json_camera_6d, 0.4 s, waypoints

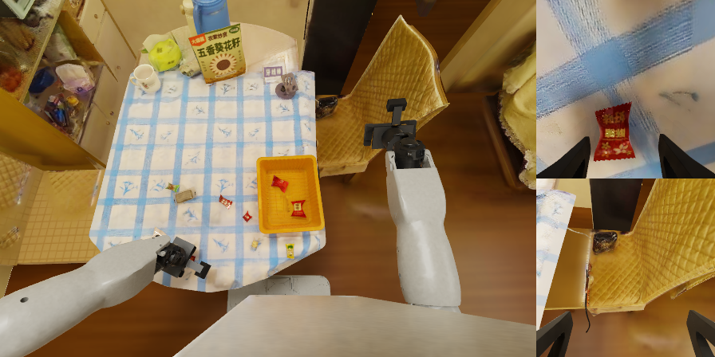R 351 -159 805, 10 -51 85, 99 -4 -14, 89. L -273 265 868, -1 38 93, -41 84 -35, 52. Base. Head 0 69. Camera 932, 0 -36 -93
{"right": {"position": [0.351, -0.159, 0.805], "rotation": [-0.105, -0.857, -0.505, 0.989, -0.039, -0.140], "gripper": 0.089}, "left": {"position": [-0.273, 0.265, 0.868], "rotation": [0.910, 0.389, -0.143, -0.414, 0.841, -0.347], "gripper": 0.052}, "base": [0.000, 0.000, 0.000], "head": [0.000, 1.198]}

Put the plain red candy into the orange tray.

{"right": {"position": [0.351, -0.159, 0.806], "rotation": [-0.105, -0.857, -0.505, 0.989, -0.039, -0.140], "gripper": 0.089}, "left": {"position": [-0.272, 0.272, 0.879], "rotation": [0.911, 0.387, -0.145, -0.413, 0.841, -0.351], "gripper": 0.052}, "base": [0.000, 0.000, 0.000], "head": [0.000, 1.197]}
